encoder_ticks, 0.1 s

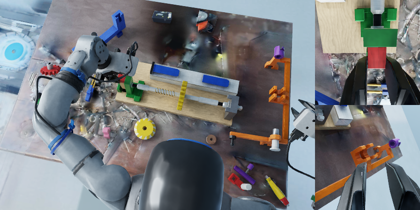R joints -3 -54 -32 -10 7 4 70, 287 -266 157, 72 46 -52, 69 -37 62, 23. L joints -93 76 -92 19 -29 7 -77, 307 211 90, 1 -28 -96, -100 4 -3, 18. Camera -1 41 859, 31 6 -95, 19 -98 0
2017,1436,1686,1934,2130,2092,2841,23,985,2915,999,2263,1723,2126,1175,18

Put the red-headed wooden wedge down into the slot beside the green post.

2017,1436,1686,1934,2130,2092,2841,23,992,2917,996,2264,1717,2125,1178,5
